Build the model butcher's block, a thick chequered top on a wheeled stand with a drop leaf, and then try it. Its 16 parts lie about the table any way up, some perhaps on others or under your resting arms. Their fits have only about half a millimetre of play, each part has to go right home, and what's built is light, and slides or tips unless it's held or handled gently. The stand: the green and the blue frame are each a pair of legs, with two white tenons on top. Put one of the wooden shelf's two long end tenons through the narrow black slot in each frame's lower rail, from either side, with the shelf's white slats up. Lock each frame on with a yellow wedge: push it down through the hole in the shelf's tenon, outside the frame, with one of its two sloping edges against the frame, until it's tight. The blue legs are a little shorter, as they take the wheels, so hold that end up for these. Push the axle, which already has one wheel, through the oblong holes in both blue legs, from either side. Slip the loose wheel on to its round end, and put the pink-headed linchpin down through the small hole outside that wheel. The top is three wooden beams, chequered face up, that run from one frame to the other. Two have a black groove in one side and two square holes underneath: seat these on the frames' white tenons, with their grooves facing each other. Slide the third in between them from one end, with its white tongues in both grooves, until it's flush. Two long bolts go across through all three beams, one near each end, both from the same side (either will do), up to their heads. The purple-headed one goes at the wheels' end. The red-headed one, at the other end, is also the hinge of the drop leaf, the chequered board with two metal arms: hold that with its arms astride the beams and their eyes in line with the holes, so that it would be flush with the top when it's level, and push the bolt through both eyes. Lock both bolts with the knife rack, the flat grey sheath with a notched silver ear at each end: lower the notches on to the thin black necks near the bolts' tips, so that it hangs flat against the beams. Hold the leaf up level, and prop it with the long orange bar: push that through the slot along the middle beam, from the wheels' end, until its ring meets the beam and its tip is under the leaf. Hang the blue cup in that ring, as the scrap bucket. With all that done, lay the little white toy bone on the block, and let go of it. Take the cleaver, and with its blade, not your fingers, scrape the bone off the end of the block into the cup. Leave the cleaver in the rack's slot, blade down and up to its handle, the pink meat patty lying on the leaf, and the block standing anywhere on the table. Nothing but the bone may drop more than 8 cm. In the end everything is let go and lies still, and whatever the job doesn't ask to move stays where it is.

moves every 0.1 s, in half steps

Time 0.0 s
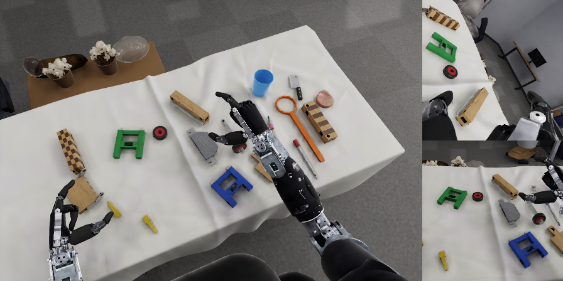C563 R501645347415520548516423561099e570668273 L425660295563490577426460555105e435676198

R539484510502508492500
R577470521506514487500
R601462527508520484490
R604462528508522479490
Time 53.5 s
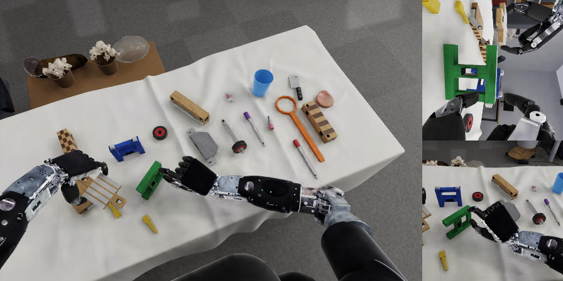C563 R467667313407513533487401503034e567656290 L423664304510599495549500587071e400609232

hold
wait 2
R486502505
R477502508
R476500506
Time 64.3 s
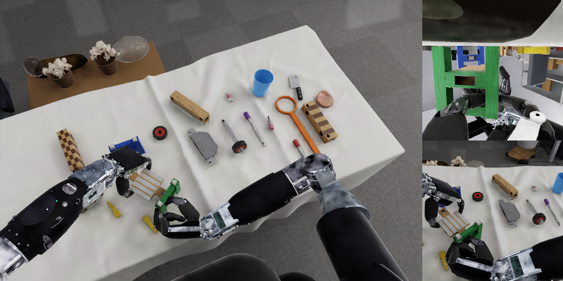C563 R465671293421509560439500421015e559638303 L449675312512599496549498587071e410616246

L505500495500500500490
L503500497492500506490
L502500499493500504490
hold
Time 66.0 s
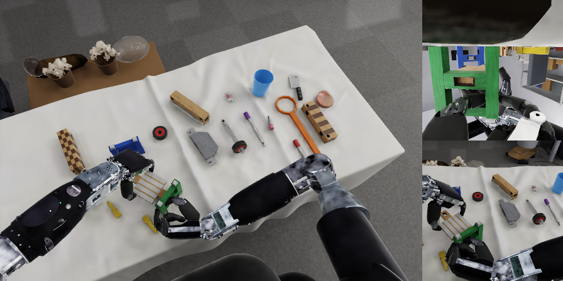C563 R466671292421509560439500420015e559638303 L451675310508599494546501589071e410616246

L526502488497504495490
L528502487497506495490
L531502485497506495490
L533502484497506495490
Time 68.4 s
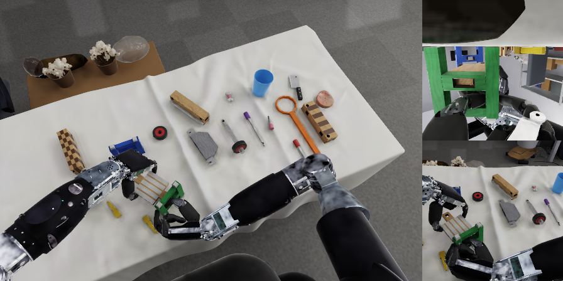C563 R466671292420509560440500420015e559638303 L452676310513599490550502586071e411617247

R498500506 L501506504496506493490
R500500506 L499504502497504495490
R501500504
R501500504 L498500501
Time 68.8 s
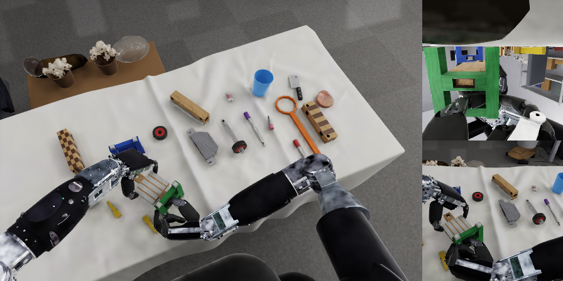C563 R465671292420509560440500420015e559638303 L453677310515598488553502585071e411618248

R501500504 L500498500505500497490
R499500504 L501496498510498494490
R499500504 L501500498502500499490
R501500504 L502506499493500504490
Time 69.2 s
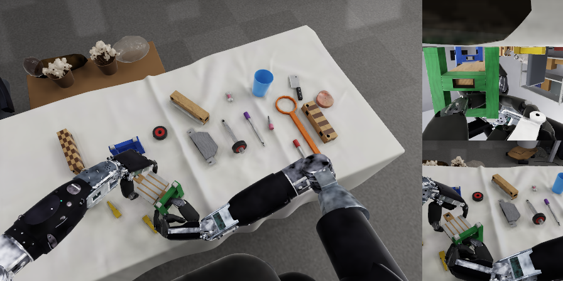C563 R465671292420509560440500420015e559638303 L453677310516598490552500585071e411618247

R501500504 L504500499488500507490
R501500504 L504494499490502508490
R501500504 L504494499495502505490
L503498497502500499490
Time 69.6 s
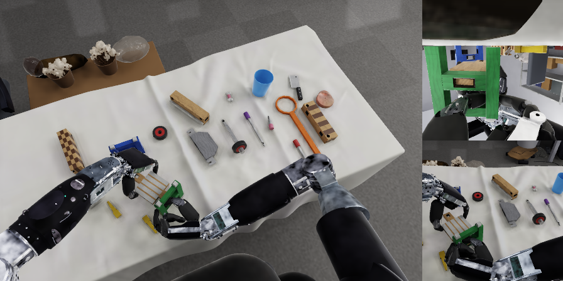C563 R465671292420508560440500420015e559638303 L453677310512598486552506585071e412617249

L502502494508500494490
L505502497511500490490
L506502502511500490490
L504502499501500498490
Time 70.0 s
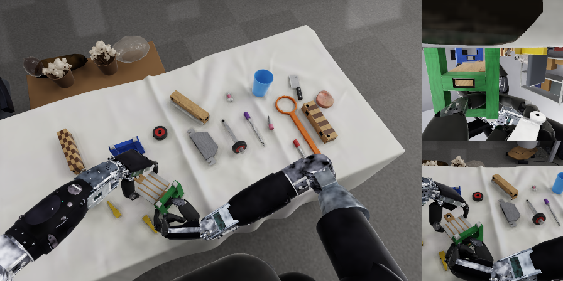C563 R465671292420509560440501420015e559638303 L453677310517598491552499586071e410618247

L501500496493502504490
L505500495493502504490
L508500494
L510500492
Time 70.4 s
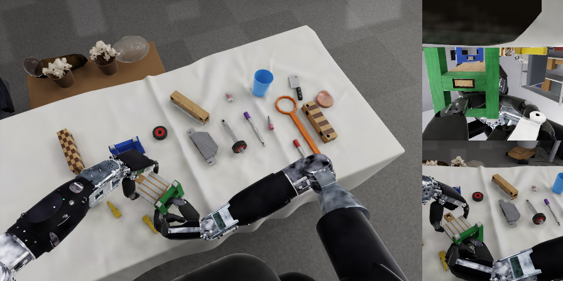C563 R465671292420509560440500420015e559638303 L453677310515598489551502586071e411618248

L513500491
L513500491
L513500491
L513500491
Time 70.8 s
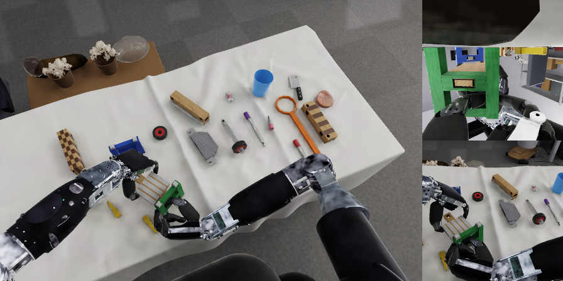C563 R465671292420509560440500420015e559638303 L453677310514598489551502586071e411617248

L513502491
L512502493
L514500493
L514500493
L512502493
L512502493
L514500493
L514500493
L512502493
L512502493
L514500493
L509502496497506495490
L506506500496508493490
L504506501494506492490
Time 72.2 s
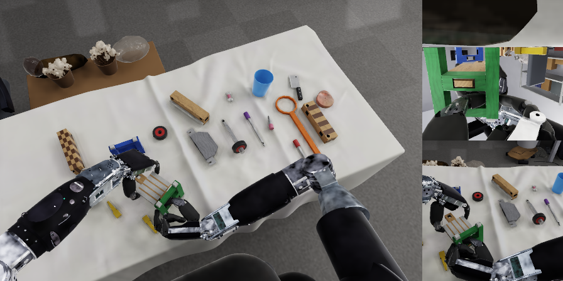C563 R465671292420509560440500420015e559638303 L454677310517598487554502584071e411618248

L497506505495504495490
L495504505
L496502501
L496498499505500497490
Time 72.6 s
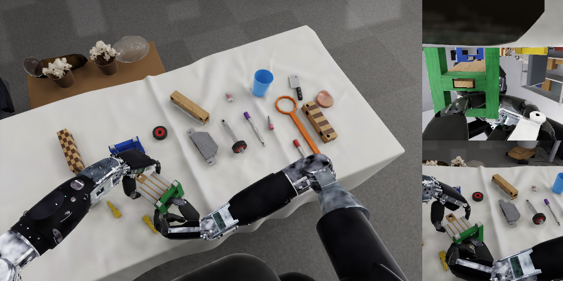C563 R465671292421509560440500420015e559638303 L454677310519597486555501583071e412619249

L496496499510498494490
L497502497501498498490
L499512496493500504490
L501510498495502505490
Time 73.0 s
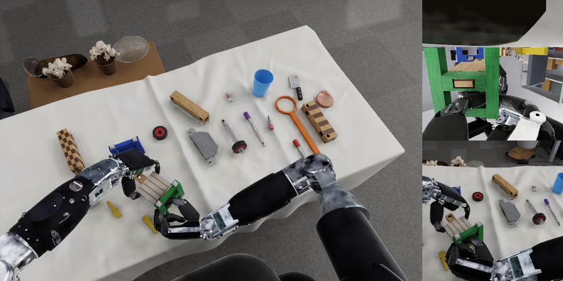C563 R465671292421509560440500420015e559638303 L454678310520597486555501584071e412619248

L501500498492502506490
L501494498490502508490
L501494496492502506490
L500502494500500500490
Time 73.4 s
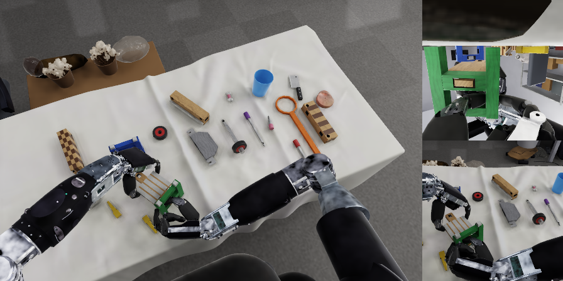C563 R465671292421509560439500420015e559638303 L454677310516597483555506583071e413618250

L498506491505500495490
L498506491505500495490
L499504498505500497490
L502504501505502495490
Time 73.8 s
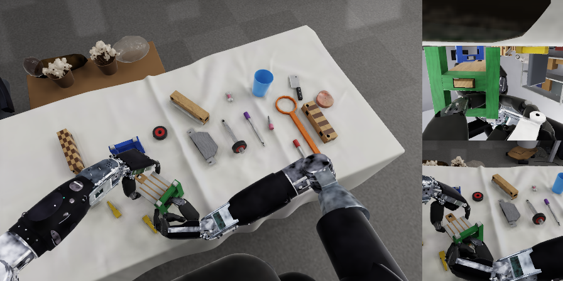C563 R465671292421509560440501420015e559638303 L454677310520597487555500584071e412619248

L503504503505500495490
L502504501
L499504498498500501490
L497502495492500506490
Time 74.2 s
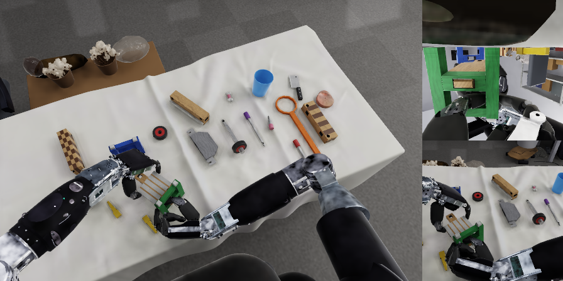C563 R465671292421509560439501420015e559638303 L454677310520597487555500584071e411619248

L502502492495500505490
L506502493
L506502491
L506502493
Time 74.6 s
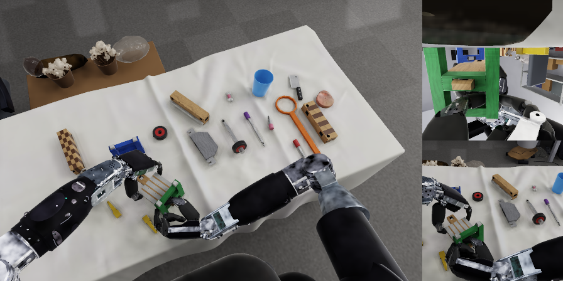C563 R465671292421509560439500420015e559638303 L456677309519597486555501584071e412619249

L504502493
L502502494
hold
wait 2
L501500496
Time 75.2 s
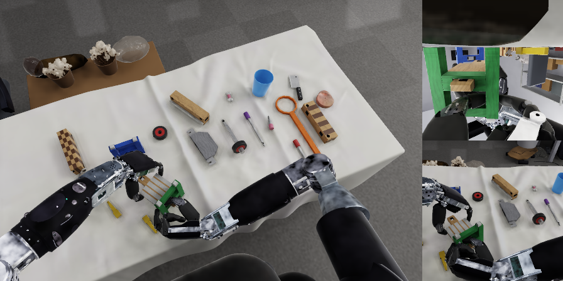C563 R465671292421509560440500420015e559638303 L456677309519597486555501584071e412619248

L505500495
L508500494
L508500494
L505500495
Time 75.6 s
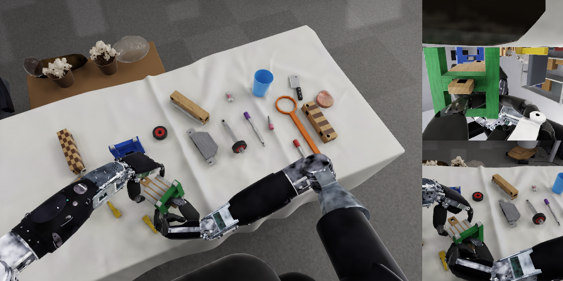C563 R465671292421509560440500420015e559638303 L457677308519597486554501584071e411619248

L505500495
L508500494
L512500493
L515500491
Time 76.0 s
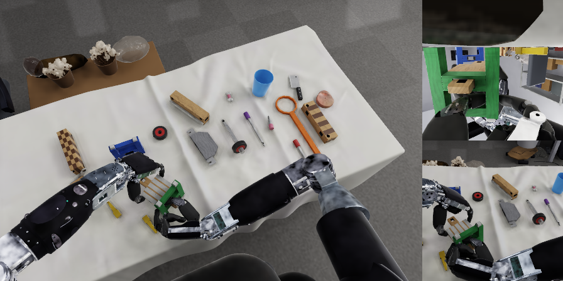C563 R465671292421509560440500420015e559638303 L457677308518598487553501585071e411618248

L515500490
L515500491
L514500493
L514500493
L514500493
L514500493
L514500493
L514500493
L514500493
L514500493
L514500493
L514500493
L514500493
L514500493
L511502497497504497490
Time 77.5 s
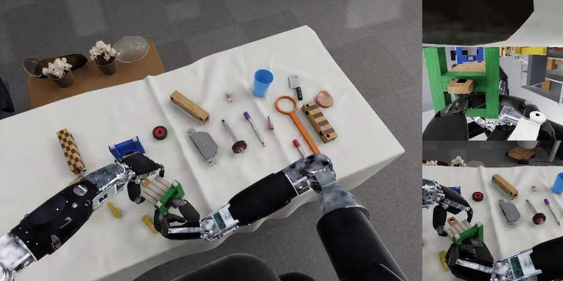C563 R466671292420509560440500420015e559638303 L457677307518598487553502585071e411618248

L506502500495506495490
L502504501495504495490
L497504503495502495490
L497502503
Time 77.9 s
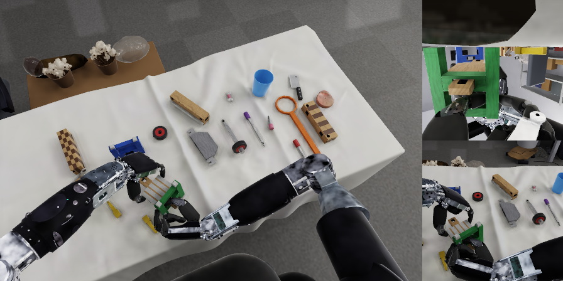C563 R465671292421509560440500420015e559638303 L458678308521597484556502583071e412619248

hold
L498498499505500497490
L501496498510498494490
L501502498502498499490
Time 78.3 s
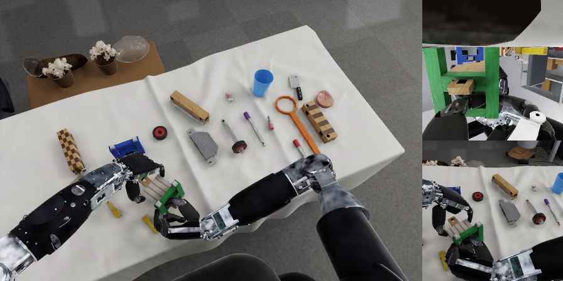C563 R465671292420509560440500420015e559638303 L457677308523597487555498583071e411619248

L503508497493502504490
L502508499493502504490
L502500499492502506490
L505496497490502508490
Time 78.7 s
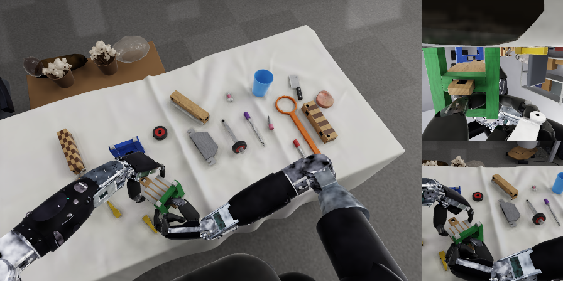C563 R465671292421509560440500420015e559638303 L457677308519597482556504583071e412619249

L505496497493502504490
L503502497501500498490
L502504494508500494490
L505504497510500492490
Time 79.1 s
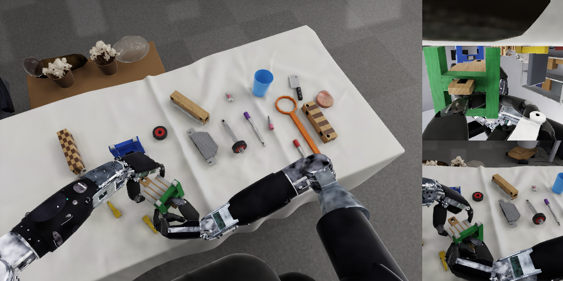C563 R465671292421509560440500420015e559638303 L457677308520597484555502583071e412619248

L506504500508500492490
L506502500506500493490
L505502497498500501490
L503502495490502506490
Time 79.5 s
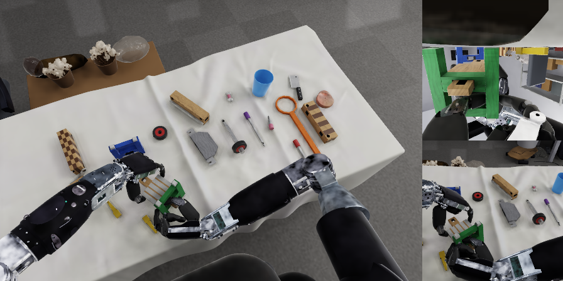C563 R465671292421509560440500420015e559638303 L458677308522597486555500584071e411619248

L508500494493502504490
L510500492
L513500491
L515500491
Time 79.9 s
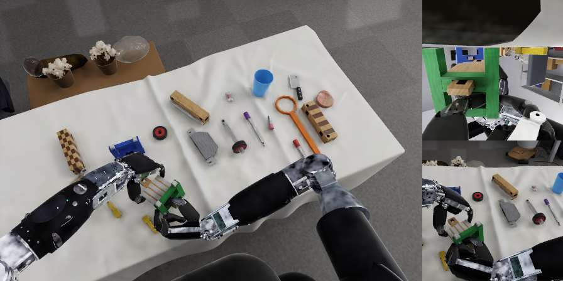C563 R465671292421509560440500420015e559638303 L457677308520597485554502584071e411619248

L515500491
L515500491
L515500491
L514500493
L514500493
L514500493
L514500493
L514500493
L514500493
L514500493
L514500493
L514500493
L514500493
L509502496497504495490
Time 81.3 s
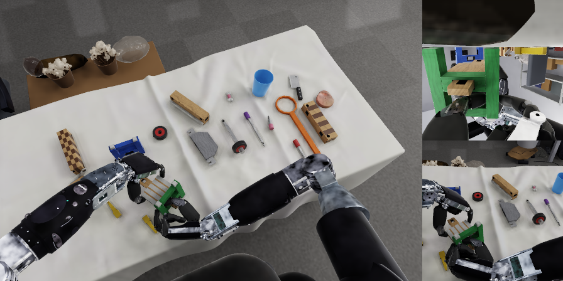C563 R465671292420509560440500420015e559638303 L458678307519597485554502584071e411619248

L507504498496504493490
L502504501494502492490
L498504501496500493490
hold
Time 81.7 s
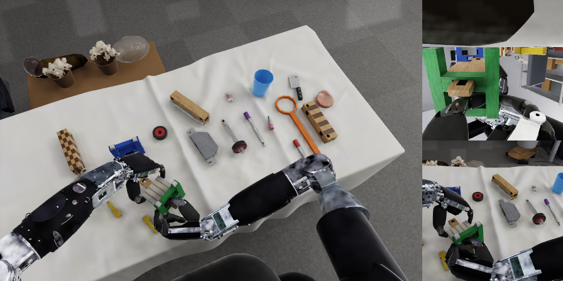C563 R465671292420509560440500420015e559638303 L458678307524595482555502583071e412620248

hold
L500498500505500497490
L500494500510500492490
L502502499501500498490
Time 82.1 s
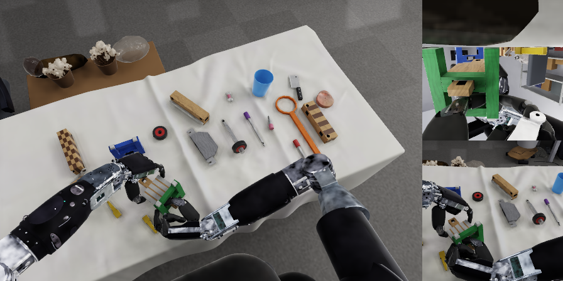C563 R465671292420509560440500420015e559638303 L458678308526595485555498584071e411620247

L505510497493500504490
L505508497495502505490
L505500497495502505490
L505494497490502506490
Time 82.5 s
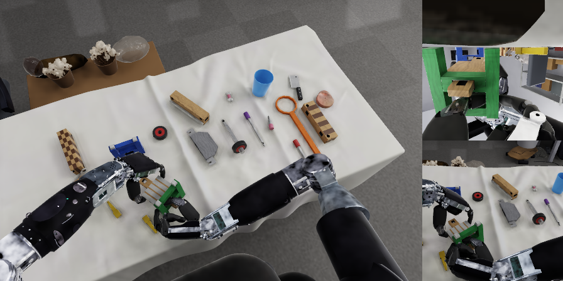C563 R465671292421509560440500420015e559638303 L458678308523595480555504584071e412620248

L505492497493502504490
L503498495501502498490
L502502492508502494490
L502504492508502494490
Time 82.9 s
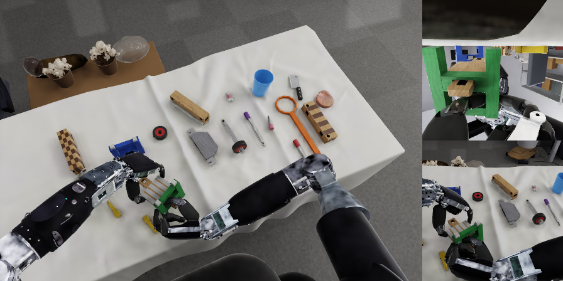C563 R465671292421508560440500420015e559638303 L457678307523596482555503584071e412620248

L505504497503500495490
L508502500505500495490
L510502503507500496490
L508500502505500495490
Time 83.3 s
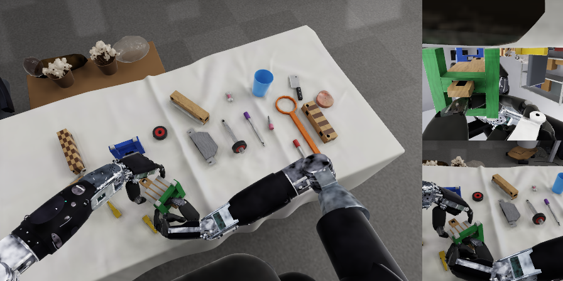C563 R465671292421509560440501420015e559638303 L458678307526595485555499584071e411620248

L507500498498502499490
L503500495493502504490
L508498494495502505490
L512498493
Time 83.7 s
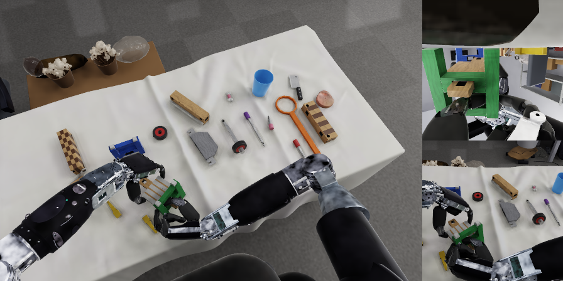C563 R465671292421509560440500420015e559638303 L458678307523596483554502584071e411620248

L515498491
L517498490
L517498492
L517498492499504496490
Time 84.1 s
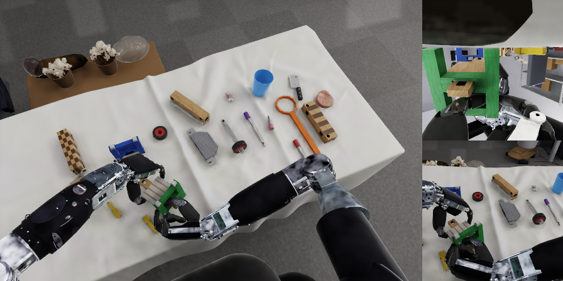C563 R466671292420509560440500420015e559638303 L458678307522596483553502584071e411620248

L517498492499504496490
L516498494499504496490
L516498494499504496490
L516498494499504496490
L516498494499504496490
L516498494499504496490
L516498494499504496490
L516498494499504496490
L516498494499504496490
L516498494499504496490
L516498494499504496490
L512498495
L509498496499502498490
L507500498
L504500499498500499490
L504500501
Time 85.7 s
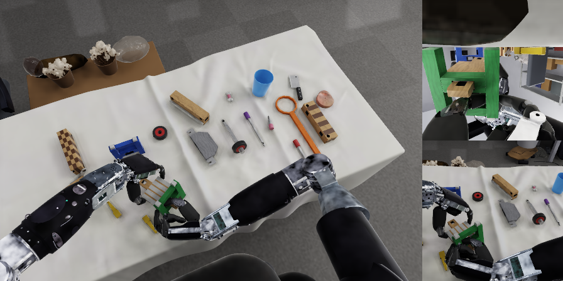C563 R466671292420509560440500420015e559638303 L458678307523596482553503585071e411620248

hold
L504498499
L504498499
L504498499
L504498499
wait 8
R499498502501498498490 L500496500503500503490
R499498502502494499490 L498494501506498508490
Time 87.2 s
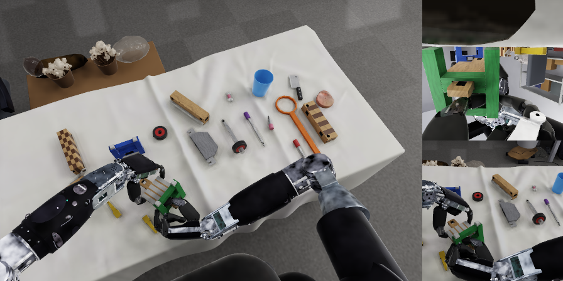C563 R466671292420509559441500420015e559638303 L457678307521596484553503585071e411619248

R499498502502492499490 L498492501506496510490
R499498502502494501490 L498494501504496507490
R499498502502494499490 L496494501506496508490
R499500502504492499490 L495492503508496510490
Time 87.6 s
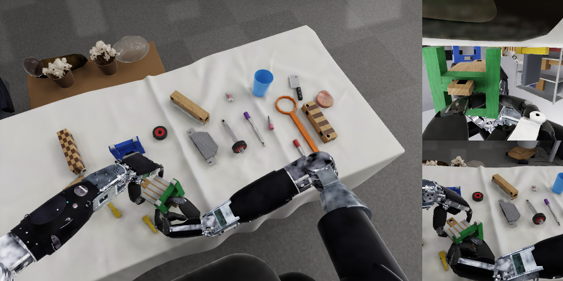C563 R466671292417509556444502417015e560637304 L457677307515598488549503587071e411618248

R499500502504492499490 L495490503508496510490
R500500500502494499490 L496492501504498507490
L496492501504498507490
L495492503508496510490
